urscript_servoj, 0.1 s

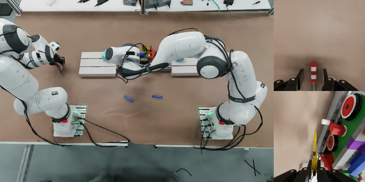R joints 50 43 26 -81 -40 90 -19, 324 -1 152, 25 -52 -82, 96 27 12, 12. L joints 17 12 0 -154 -2 168 8, 404 654 34, 6 1 -100, 18 -98 0, 41. Camera -248 14 1157, 36 2 -93, 1 -100 -2
servoj([0.8728, 0.7510, 0.4502, -1.4080, -0.7015, 1.5680, -0.3287]) # right
rq_move(219) # right
servoj([0.3039, 0.2083, 0.0064, -2.6879, -0.0368, 2.9378, 0.1362]) # left
rq_move(135) # left

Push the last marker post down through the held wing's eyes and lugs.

rq_move(254) # right
servoj([0.2891, 0.2796, 0.0184, -2.6452, -0.0228, 2.9581, 0.1170]) # left
